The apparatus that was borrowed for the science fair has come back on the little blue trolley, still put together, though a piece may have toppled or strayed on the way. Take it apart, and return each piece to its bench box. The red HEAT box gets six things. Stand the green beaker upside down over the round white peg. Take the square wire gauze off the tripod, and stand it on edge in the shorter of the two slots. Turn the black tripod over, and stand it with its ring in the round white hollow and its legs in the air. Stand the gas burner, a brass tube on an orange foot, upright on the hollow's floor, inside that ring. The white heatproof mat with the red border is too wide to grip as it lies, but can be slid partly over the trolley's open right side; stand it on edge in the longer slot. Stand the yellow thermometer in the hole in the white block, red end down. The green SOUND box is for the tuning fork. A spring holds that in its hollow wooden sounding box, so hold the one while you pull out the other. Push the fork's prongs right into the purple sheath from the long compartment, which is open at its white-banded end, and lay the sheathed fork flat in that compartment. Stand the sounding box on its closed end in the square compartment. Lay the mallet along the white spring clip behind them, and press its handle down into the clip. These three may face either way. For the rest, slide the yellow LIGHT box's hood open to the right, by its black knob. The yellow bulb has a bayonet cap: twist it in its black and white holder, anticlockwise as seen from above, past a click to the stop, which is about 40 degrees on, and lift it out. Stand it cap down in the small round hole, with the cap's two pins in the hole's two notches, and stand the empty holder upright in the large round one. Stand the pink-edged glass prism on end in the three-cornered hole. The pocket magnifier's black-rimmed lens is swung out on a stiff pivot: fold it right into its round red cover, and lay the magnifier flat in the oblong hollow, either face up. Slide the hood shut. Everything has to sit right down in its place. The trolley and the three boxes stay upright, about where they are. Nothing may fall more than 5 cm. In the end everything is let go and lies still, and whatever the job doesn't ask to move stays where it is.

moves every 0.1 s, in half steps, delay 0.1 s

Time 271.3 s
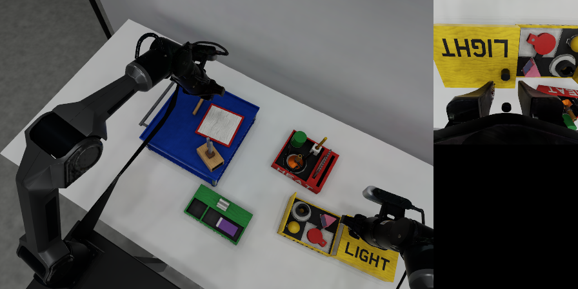C567 R588680273508598516408501540035 L491664361525594525410514541027

R501506497 L486542543511494510500
L489534537508494507500
L491530533507496505500
L492528530506496503500
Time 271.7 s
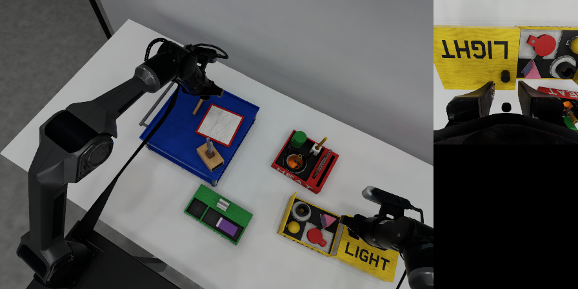C567 R588681272508599515408501540035 L489670365518594528409506540027

L493526527505496504500
L493526527505496504500
L494526525505498504500
L491526521505498504500
